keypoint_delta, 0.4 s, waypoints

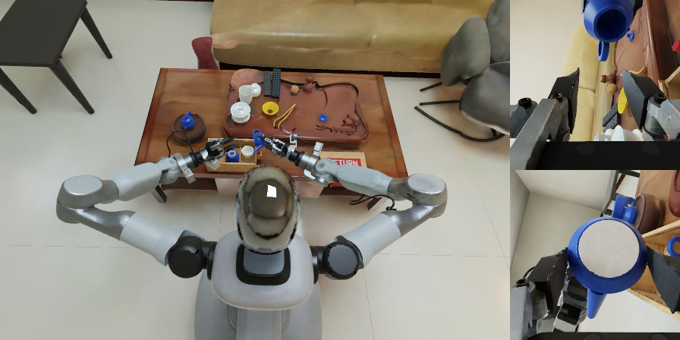R 31 985 660, -87 2 50, 14 97 21, 62. L -79 982 652, 87 -1 49, 10 98 -17, 36. Camera 1176, 1 88 47, 100 -1 0

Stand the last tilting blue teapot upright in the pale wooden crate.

R488498496508500508496479499 L500504505502490500503498493
